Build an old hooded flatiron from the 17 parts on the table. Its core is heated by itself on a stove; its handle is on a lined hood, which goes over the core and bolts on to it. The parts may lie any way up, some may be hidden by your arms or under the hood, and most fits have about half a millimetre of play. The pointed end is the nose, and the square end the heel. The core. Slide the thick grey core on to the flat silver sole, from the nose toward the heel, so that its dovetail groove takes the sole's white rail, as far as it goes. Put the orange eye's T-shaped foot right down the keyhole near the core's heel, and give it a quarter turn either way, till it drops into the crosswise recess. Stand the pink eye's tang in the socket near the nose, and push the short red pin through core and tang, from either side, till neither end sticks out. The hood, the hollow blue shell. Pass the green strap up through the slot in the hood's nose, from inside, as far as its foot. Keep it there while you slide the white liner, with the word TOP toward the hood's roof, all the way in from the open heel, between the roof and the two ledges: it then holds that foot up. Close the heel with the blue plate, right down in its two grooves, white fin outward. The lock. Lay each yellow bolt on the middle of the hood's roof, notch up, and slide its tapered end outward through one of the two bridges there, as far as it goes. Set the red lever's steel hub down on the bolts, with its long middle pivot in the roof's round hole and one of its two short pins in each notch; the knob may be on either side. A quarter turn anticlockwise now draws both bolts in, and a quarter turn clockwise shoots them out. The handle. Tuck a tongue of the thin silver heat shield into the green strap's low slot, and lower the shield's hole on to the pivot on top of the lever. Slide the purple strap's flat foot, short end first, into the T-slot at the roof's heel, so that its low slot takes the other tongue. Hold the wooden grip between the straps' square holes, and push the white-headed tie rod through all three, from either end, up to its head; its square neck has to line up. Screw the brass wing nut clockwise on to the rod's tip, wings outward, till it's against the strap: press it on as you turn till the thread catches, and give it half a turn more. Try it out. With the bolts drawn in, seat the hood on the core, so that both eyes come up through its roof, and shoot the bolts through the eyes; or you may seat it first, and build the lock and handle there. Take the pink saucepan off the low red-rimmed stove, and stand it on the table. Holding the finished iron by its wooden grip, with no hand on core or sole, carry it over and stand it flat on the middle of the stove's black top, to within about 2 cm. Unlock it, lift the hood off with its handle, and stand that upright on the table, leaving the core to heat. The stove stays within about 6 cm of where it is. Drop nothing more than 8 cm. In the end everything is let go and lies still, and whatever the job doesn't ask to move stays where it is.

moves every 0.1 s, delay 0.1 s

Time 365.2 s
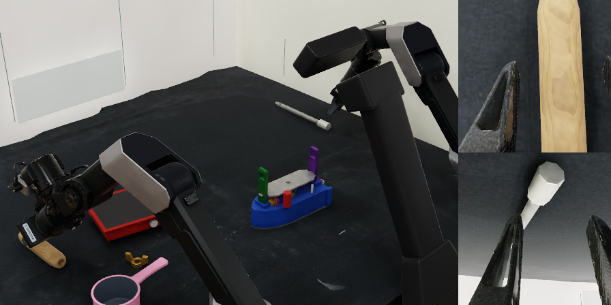C529 R568699656464590524445500416043 L407702521448571547567500574054

R495509505
R495508503500502501500
R496508503
R496508503
R497507502499501500500
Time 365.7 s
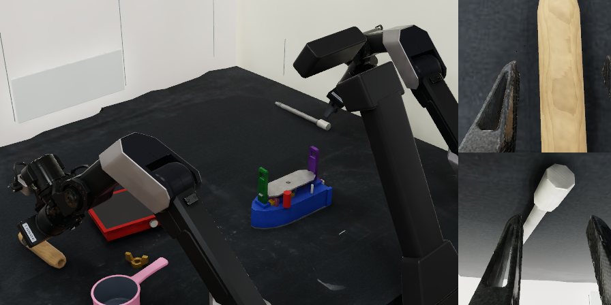C529 R567702659464590526443500418043 L407702521448571547567500574054

R498505501
R499502501
hold
hold
R496507502 L495507506
R493513503 L490512510
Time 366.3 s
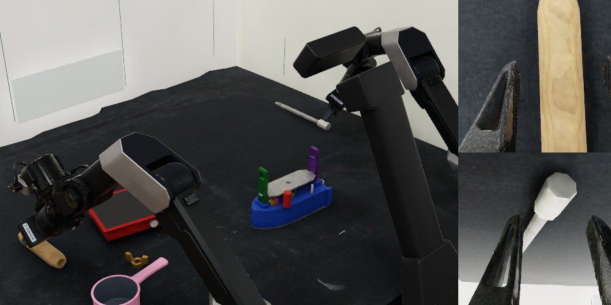C529 R566704659464590525442500419043 L406702522447570548567500574054

R493515503 L489516511
R496510502 L494515504
R497507503 L496513503
R497506502 L495510504
R497507502 L495509505
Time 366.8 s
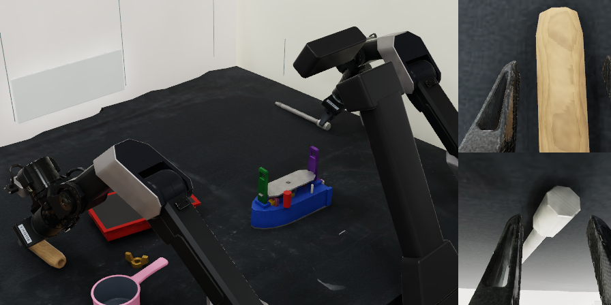C529 R564708660464590525442499419043 L403706526447570548567500574054

R497507501 L496510503
R497507501 L497510503
R498504501 L498508502
R498504501 L498507502
R498504502 L497507502
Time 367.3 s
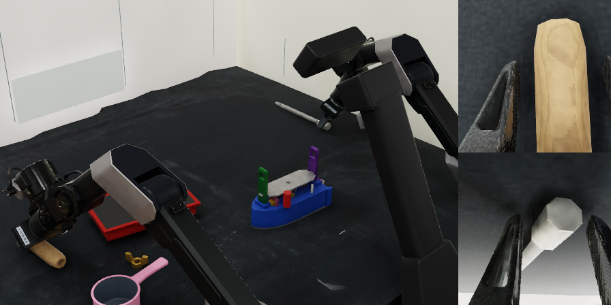C529 R563711661464590525442499419043 L401709528447570548567500574054

R498504501 L497507502
R499502501500500499460 L499506501500501500460
R499501500500500500460 L500504500500501500460
R499501500500500500471 L500502499500500499474
R499500499500500500481 L501503498499500499485
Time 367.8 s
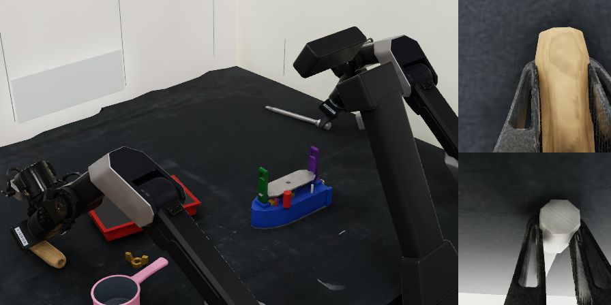C529 R563711662464590526442500419020 L400709528447570548567500574030

R499500500500500500481 L501503498499500499485
R499500499500499500481 L501503499499500499484
L500503499
L501503499
L501503499
L500503499
